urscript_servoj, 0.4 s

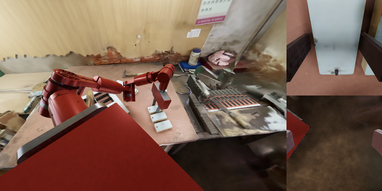R joints 165 -53 -104 -110 85 149 18, 369 -404 144, 22 4 -97, 61 -79 10, 94. L joints -135 -86 142 -103 -50 128 -44, 422 250 21, -10 6 -99, -48 -88 0, 59. Torso joints 578. Base. Head 46 47. Camera 95 42 559, 48 48 -74, 71 -70 1
servoj([2.8866, -0.9240, -1.8161, -1.9285, 1.4878, 2.5959, 0.3120]) # right
rq_move(0) # right
servoj([-2.3526, -1.5029, 2.4859, -1.8043, -0.8730, 2.2358, -0.7715]) # left
rq_move(95) # left
set_torso([0.578])
set_base([0.000, 0.000, 0.0000])
set_head([0.7982, 0.8202])

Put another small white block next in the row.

servoj([-2.5230, -1.5011, 2.4338, -1.7388, -0.9911, 2.2665, -0.6110]) # left
rq_move(56) # left
set_base([0.000, 0.000, 0.0005])
